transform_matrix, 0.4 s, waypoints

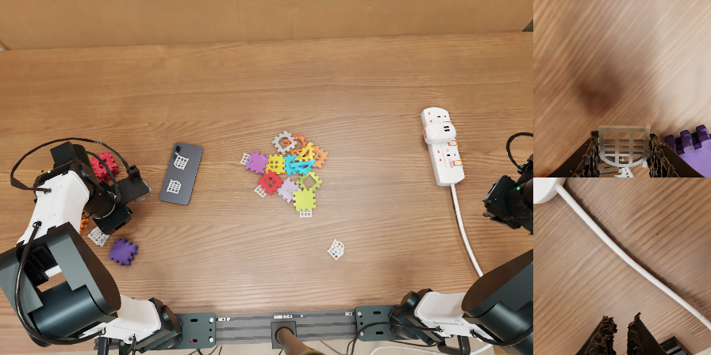R 202 -427 144, -1 1 -100, -67 -75 0, 6. L 251 367 52, -1 -1 -100, -79 -62 2, 27. Camera 33 32 908, 33 0 -94, -4 -100 -1
right matrix: 0.746 -0.666 -0.015 0.202 -0.666 -0.746 0.008 -0.427 -0.016 0.004 -1.000 0.144; gripper: 0.006
left matrix: 0.616 -0.788 -0.011 0.251 -0.788 -0.616 -0.013 0.367 0.003 0.017 -1.000 0.052; gripper: 0.027

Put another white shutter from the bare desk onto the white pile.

right matrix: 0.746 -0.666 -0.015 0.203 -0.666 -0.746 0.008 -0.427 -0.016 0.004 -1.000 0.144; gripper: 0.005
left matrix: 0.721 -0.693 0.005 0.226 -0.693 -0.721 0.002 0.417 0.003 -0.005 -1.000 0.061; gripper: 0.022
